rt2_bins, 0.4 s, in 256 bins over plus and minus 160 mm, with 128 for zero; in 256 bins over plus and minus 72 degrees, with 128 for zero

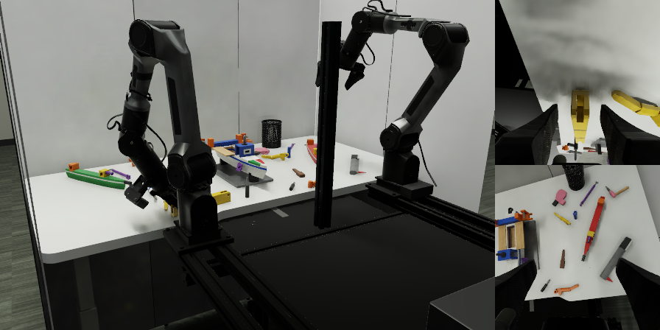R 265 -287 293, 53 4 -85, -15 -98 -14, 100. L 179 277 25, 5 -50 -86, 99 13 -2, 51. Camera -816 626 453, 84 -46 -29, -49 -87 -1

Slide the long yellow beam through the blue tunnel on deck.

0 128 128 128 128 128 128 0 128 127 126 128 128 128 255
